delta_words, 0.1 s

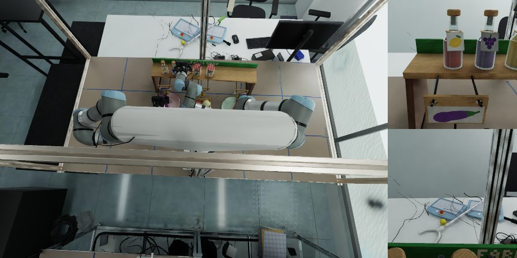R -87 1171 896, 7 43 90, 100 0 -7, 52. L -273 1293 690, 6 39 92, 100 -1 -6, 62. Camera 1540, -1 96 29, 100 1 0

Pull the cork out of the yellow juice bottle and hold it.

R left 1 up 1 away 5 tipaway 0 close 1 L right 0 open 1
